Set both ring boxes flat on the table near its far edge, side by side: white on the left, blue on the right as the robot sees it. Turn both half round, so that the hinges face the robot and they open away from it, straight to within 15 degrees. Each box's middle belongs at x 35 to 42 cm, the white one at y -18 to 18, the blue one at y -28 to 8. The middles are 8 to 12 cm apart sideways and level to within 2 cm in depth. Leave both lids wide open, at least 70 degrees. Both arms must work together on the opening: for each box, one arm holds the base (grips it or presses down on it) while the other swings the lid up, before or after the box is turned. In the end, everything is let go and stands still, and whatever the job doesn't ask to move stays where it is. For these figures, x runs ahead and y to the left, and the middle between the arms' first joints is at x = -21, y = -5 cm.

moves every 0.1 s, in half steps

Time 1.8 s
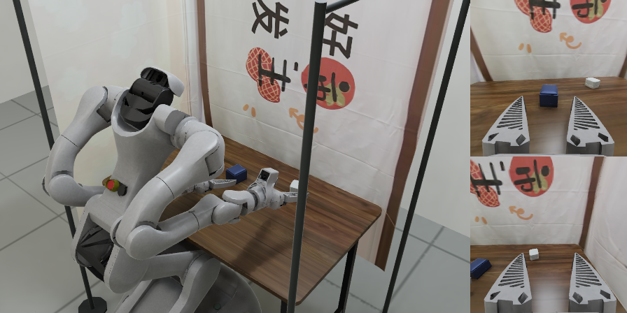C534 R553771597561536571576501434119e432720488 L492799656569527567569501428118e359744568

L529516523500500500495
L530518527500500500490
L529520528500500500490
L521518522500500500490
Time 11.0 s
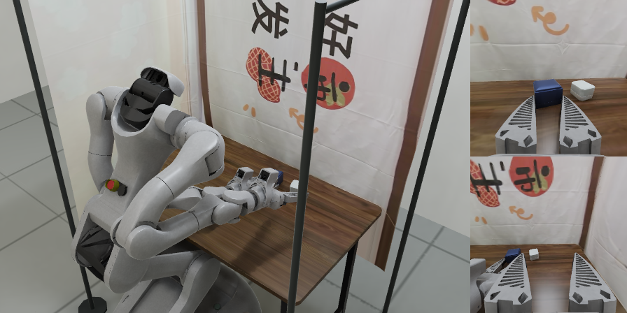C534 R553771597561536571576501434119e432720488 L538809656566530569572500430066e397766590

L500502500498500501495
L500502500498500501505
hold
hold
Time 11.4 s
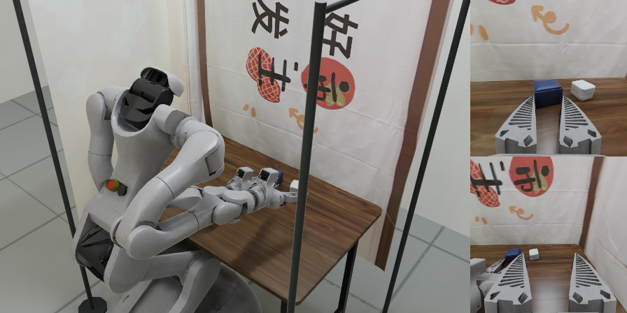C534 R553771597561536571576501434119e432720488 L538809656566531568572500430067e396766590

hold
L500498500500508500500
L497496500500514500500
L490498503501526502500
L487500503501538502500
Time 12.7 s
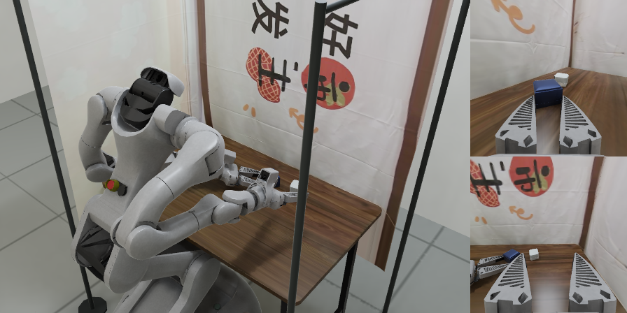C534 R553771597561536571576501434119e432720488 L534809657595531503503500400066e372759629

L499502508503510500518
L499500508503504500518
L501500504501500502512
hold
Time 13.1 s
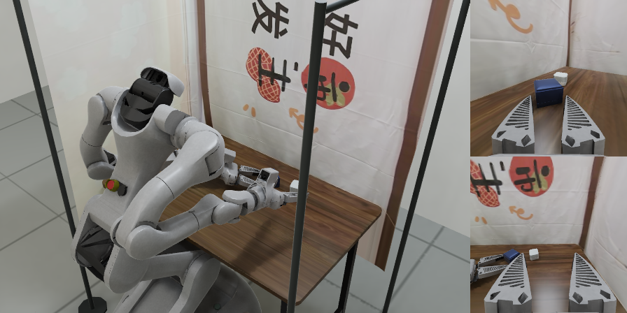C534 R553771597561536571576501434119e432720488 L533809658595531500500501400082e373758631

hold
hold
hold
L498500501500488500500
L498500501500476500500
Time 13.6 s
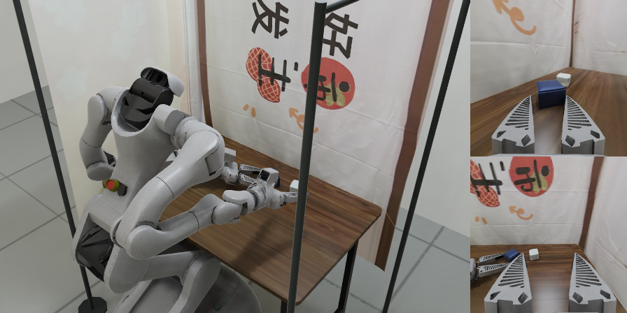C534 R553771597561536571576501434119e432720488 L533808660595531507506502400082e372759629

L495504491499472498500
L495506488497472500500
L497504487497484500500
L500502487
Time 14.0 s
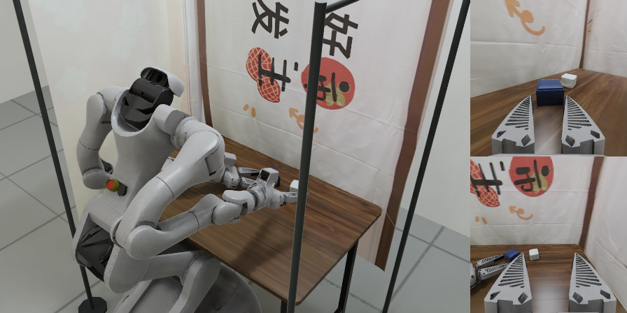C534 R553771597561536571576501434119e432720488 L533809660593531520521501402082e372761620

L501502494
L501502494
L501502494
hold
hold
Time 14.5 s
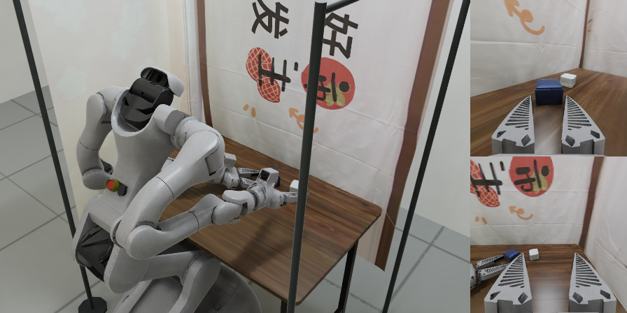C534 R553771597561536571576501434119e432721488 L533809659593531520521501402082e372761619

hold
R496504508500498500500e503506500
R484514531501490502500e513524503
R468528562503478503500e527548504
R453538588503468503500e543570508
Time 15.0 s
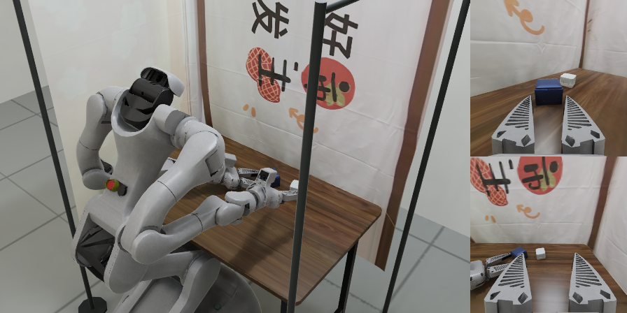C534 R549774606553536577582503443119e436727489 L533809659593531520521501402082e372761619

R444544608501462502500e560586516
R439548621501456502500e574598524
R437548625500450500500e592606536
R443548620499448498500e606604547
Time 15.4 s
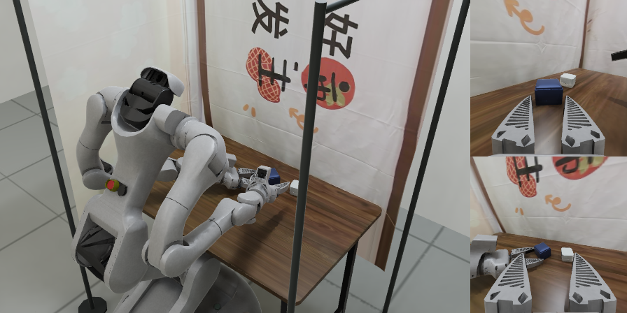C534 R535785629525537590596505472119e451745494 L533809659593531520521501402082e372761619

R455546609495450497500e618598558
R472542595491452495500e627588566
R491536583488456495500e634574574
R512526568486460493500e633558577
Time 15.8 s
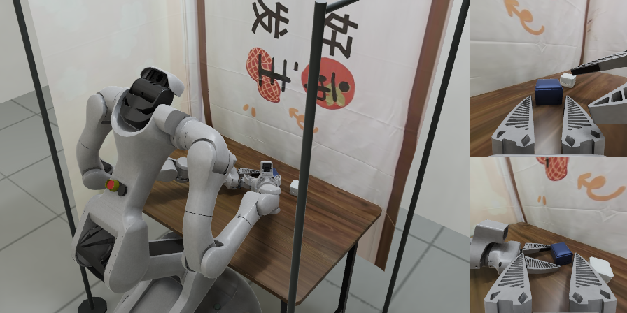C534 R529794645498542591600503501119e472760505 L533809659593531520521501402082e372761619

R530516553486466493500e629540578
R544506541486474493500e618524571
R550498532486480493500e605512564
R549492522488486495500e589502554
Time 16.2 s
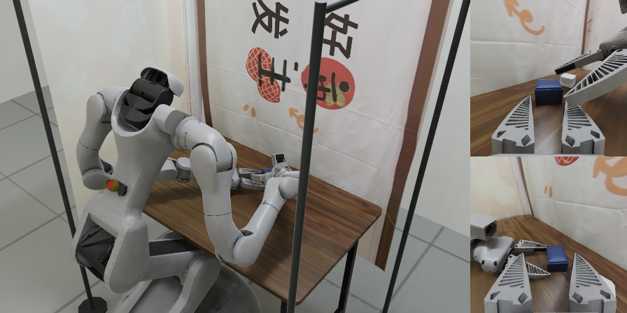C534 R536796653481552583598501522119e496766519 L533809659593531520521501402082e372761619

R541488515492490496500e566498539
R528492508495494497500e539498525
R514498504e516498510
hold
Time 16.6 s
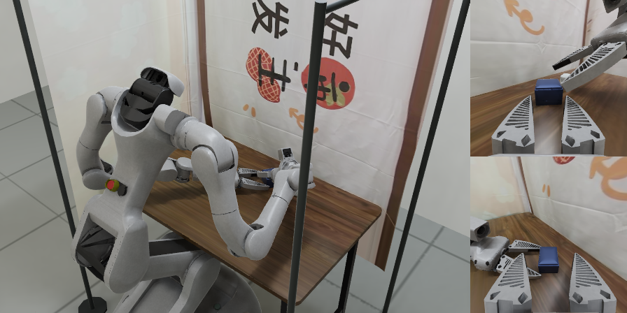C534 R540795655479555581597500526119e504766524 L533809659593531520521501402082e372761619

hold
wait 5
R497506503
R495510507
R494516518500498500495
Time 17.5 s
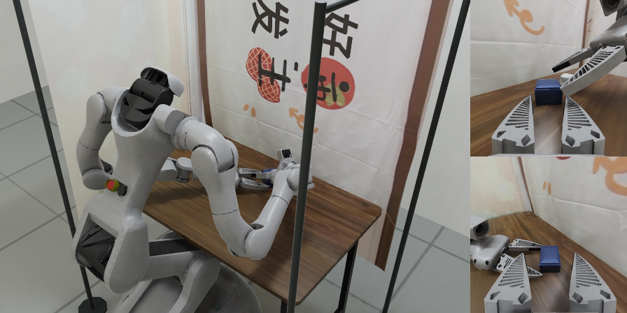C534 R539797656478556580597501526117e504766525 L533809659593531520521501402082e372761619

R495520525502498499495e512498505
R497520528502498499493e512498505
R494520528503498500493
R496512524503500500493
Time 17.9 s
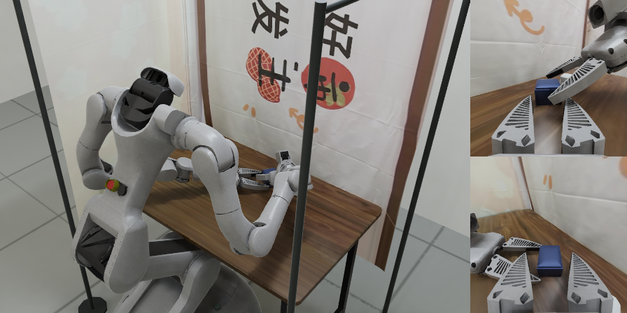C534 R538802660477556580596501527106e505766526 L533809659593531520521501402082e372761619

R495506519503500500493
R499500511502500499493
R502496506502500499493
R503496503502502499493
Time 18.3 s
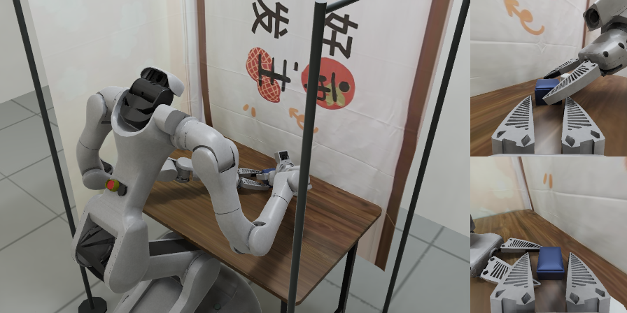C534 R537803662477555580596501527095e505766528 L533809659593531520521501402082e372761619

R501496504502500499493
R501498502500500500493
R501498502500500500493
R500498500500500500493
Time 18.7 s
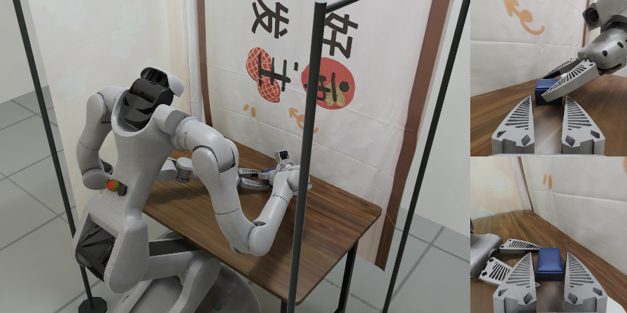C534 R538803662477555580596501527083e505766528 L533809659593531520521501402082e372761619

R500500500500500500493
R500500500500500500493
R500500500500500500493
R500500500500500500493
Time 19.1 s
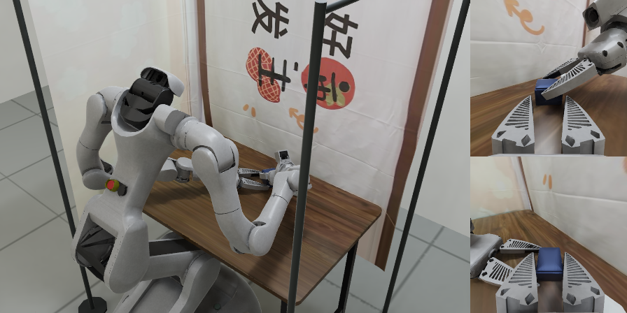C534 R538803662477555580596501527071e505766528 L533809659593531520521501402082e372761619

R500500500500500500493
R500500500500500500493
R500500500500500500493
R500500500500500500493
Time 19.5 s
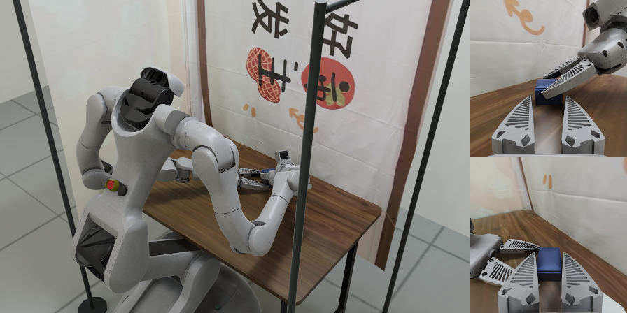C534 R538803662477555580596501527064e505766528 L533809659593531520521501402082e372761619

R500500500500500500495
R500500500500500500495
R500494500500500500507
R500488500
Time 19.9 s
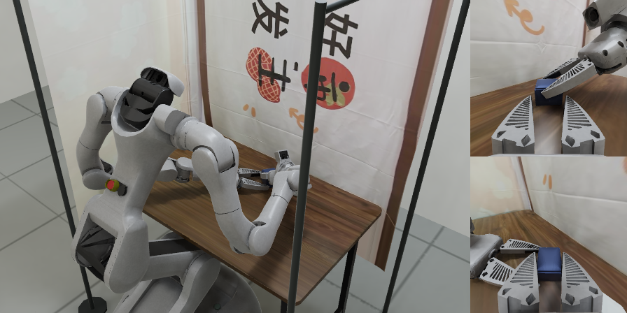C534 R537802662477555580596501527064e505766528 L533809659593531520521501402082e372761619

R500480500
R501474502
R504476502
R506480501
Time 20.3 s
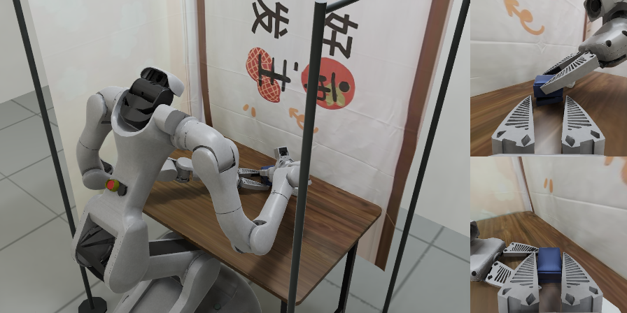C534 R537799662477556580596501527064e506766528 L533809659593531520521501402082e372761619

R506486501
R504492499
R504494499
R503496500
R503496500
R503496500
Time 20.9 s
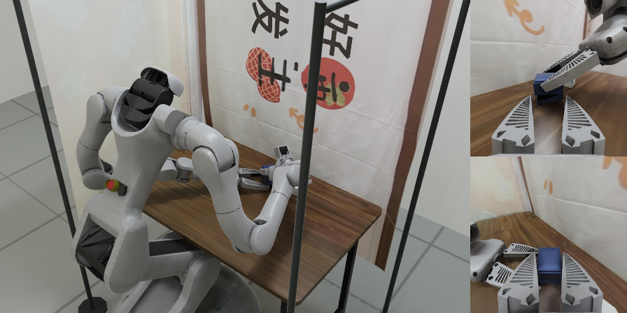C534 R537798662477556580596500527064e507766528 L533809659593531520521501402082e372761619

R503496500
hold
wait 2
L503498500500498500500
L507498499500494500500
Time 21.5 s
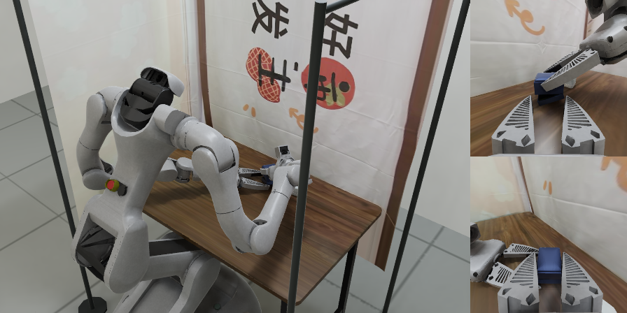C534 R537797662477555580596500527064e507766528 L533809659593531522522501403082e372762619

L507498496500492500500
L506500498500492500500
L502500499500496500495
L500502497498498501495
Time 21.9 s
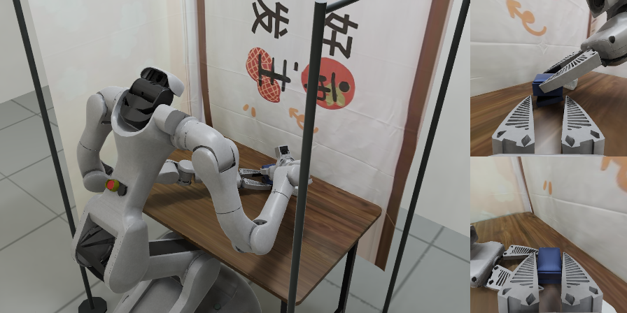C534 R538797662477555580596500527064e507766528 L534808659592530525526501404080e373762616

L500502500498500501490
L500500500500500500490
L500500500500500500490
L500500503500500500490
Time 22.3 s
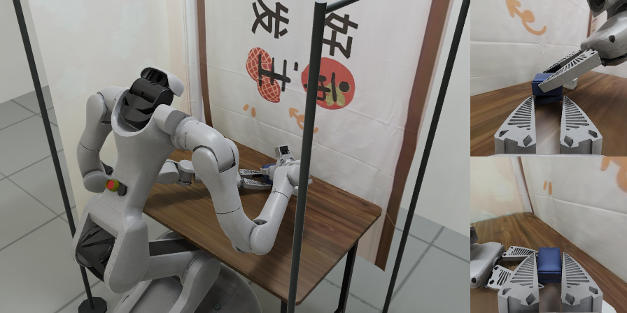C534 R537797662477555580596500527064e507766528 L534809658592531525526501404071e373763616

L500500503500500500495
L498500501500500500495
L500500500500500500495
L500500500500500500505
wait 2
R500500497
R500498497503500500500
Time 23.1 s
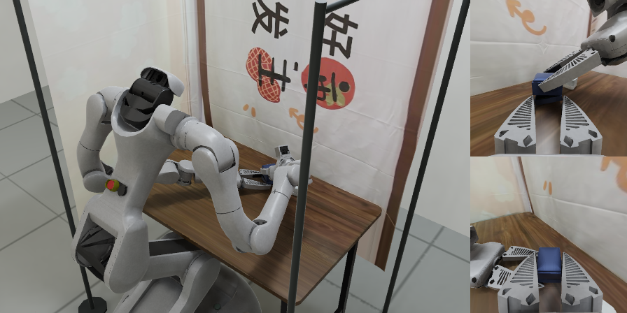C534 R538797662477555580596501527064e507766528 L534809658592531525526501404071e373763616

R502494493504500502500
R502492490507500502500
R504492486508500501500
R504494483510500502500
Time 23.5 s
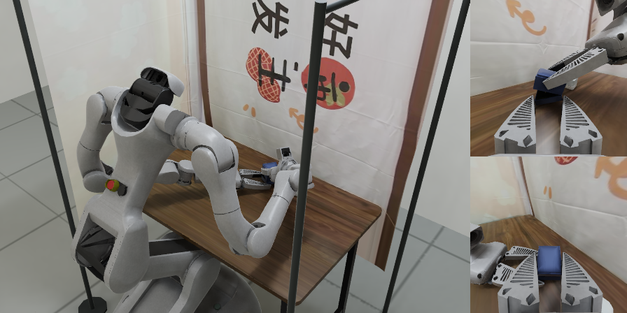C534 R538795660476551583596501527063e505766525 L534808658592531525526501404071e373763616

R505496481510500502500
R505498478510500502500e489496468
R507500476510500502500e490496466
R507504476510500502507
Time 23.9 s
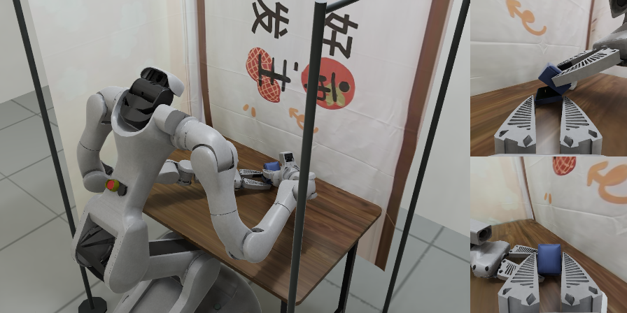C534 R539794656475544586596501528062e503765521 L534808658592531525526501404071e373763616

R505508478510502502500
R505510478510502502500
R503510482508500504500
R503510485507500502500e499496483
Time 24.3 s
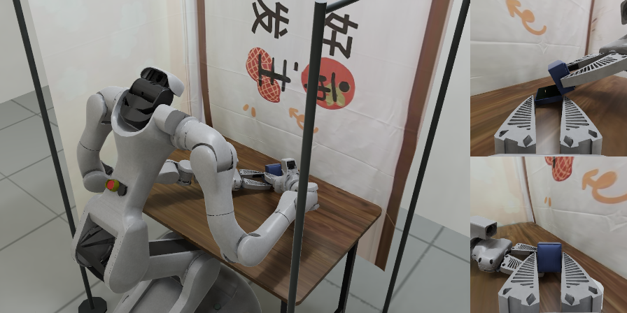C534 R541795652474538589596501527061e500765518 L534809658592531525526501404071e373763616

R502508490504500502507e502496483
R501510492
R501510494
R502508496
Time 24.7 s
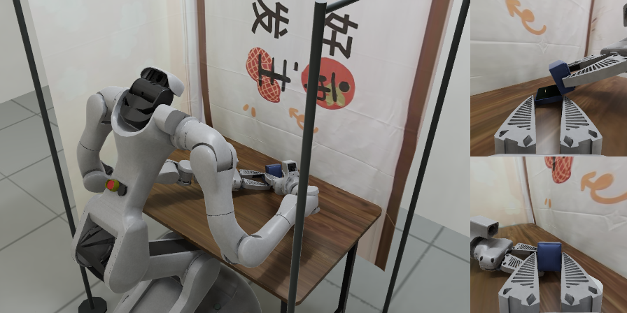C534 R541795651474536589596501527060e500765516 L534809658592531525526501404071e373763616

R500508497500500500507
R500508497
R500508497
R500506497
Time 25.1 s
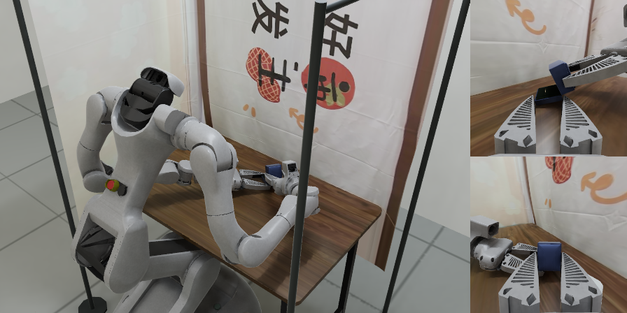C534 R541795651474536590596501528060e500765516 L534809658592531525526501404071e373763616

R500506497
R500506497
R500506497
R500506497
R500506497
R500506497
R500506497
R500506497 L500498503500500500522
R500506497 L500498503500500500522
R502504499 L500500500500500500514
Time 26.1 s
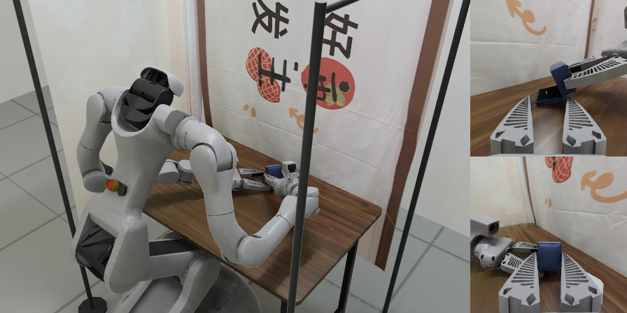C534 R541795651474536589596501528060e500765516 L534809659592531525526501404089e373762616

hold
hold
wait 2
L493498495500500500510
L488494492500502500510
